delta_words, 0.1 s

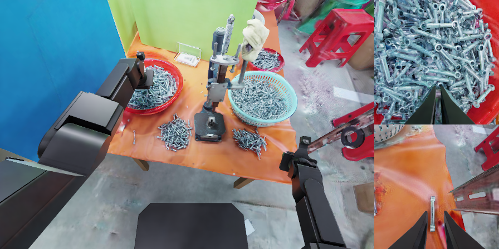R 415 636 217, 34 73 59, 93 -17 -33, 22. L -171 545 502, 10 93 36, 100 -9 -4, 6. Base. Camera 674, 0 87 50, 100 0 0

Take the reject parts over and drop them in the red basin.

R away 3 tipaway 0 open 1 L right 0 tipaway 0 close 6 B500500500
